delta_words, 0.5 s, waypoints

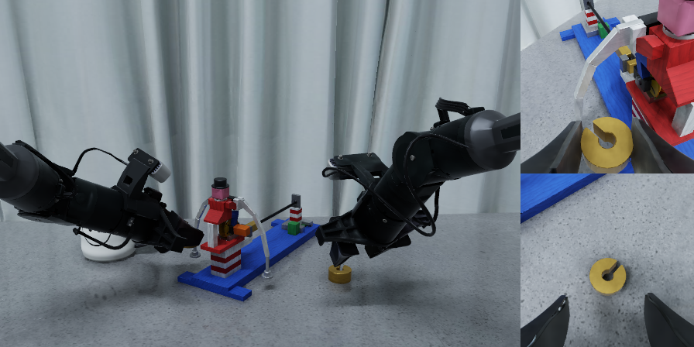R 131 311 718, -25 77 59, 93 1 38, 51. L -106 294 751, 66 46 60, 63 10 -77, 33. Camera 369, 0 27 96, 100 0 0

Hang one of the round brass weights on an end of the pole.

R right 0 tipaway 0 open 1 L right 2 down 13 away 10 tipaway 1 ccw 3 tipright 2 close 11
